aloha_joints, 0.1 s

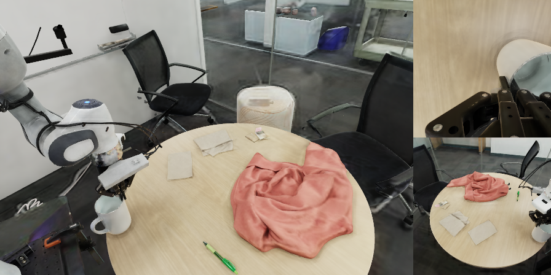R joints 13 12 2 -157 -1 167 -85, 364 105 115, -3 -1 -100, -98 -17 3, 5. Camera 342 -535 745, 39 70 -60, 83 -54 -9
[0.229, 0.204, 0.039, -2.740, -0.021, 2.908, -1.478, 0.06]

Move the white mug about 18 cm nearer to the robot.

[0.229, 0.205, 0.039, -2.740, -0.021, 2.909, -1.478, 0.03]
